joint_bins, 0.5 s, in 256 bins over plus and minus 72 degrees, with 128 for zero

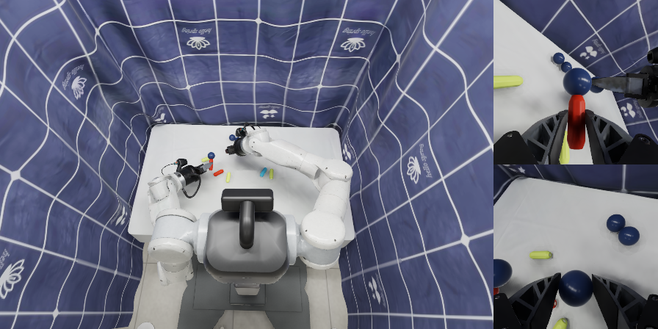R joints -26 -66 7 -83 108 37 -31, 490 82 100, 33 50 -80, 48 -82 -31, 34. L joints 102 -80 -110 -102 -37 58 -38, 411 183 103, 66 -67 -34, -20 -59 79, 17. Camera -177 -8 1230, 47 2 -88, 3 -100 0

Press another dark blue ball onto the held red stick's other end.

85 141 139 86 120 77 127 68 128 128 128 128 128 128 128 8
